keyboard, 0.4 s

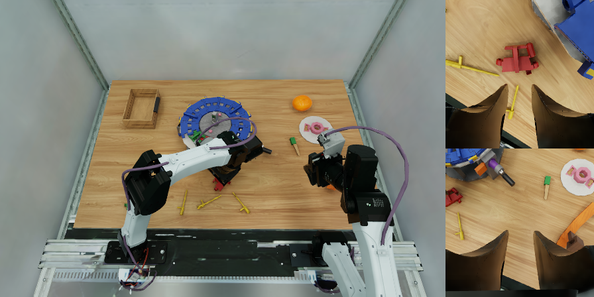R 254 723 356, -32 54 78, 92 -1 38, 36. L -11 864 386, -27 92 28, 68 -2 74, 33. Camera 941, -2 86 50, 100 2 0

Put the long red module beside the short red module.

L> d3 f12 w2 i1 q2 j2
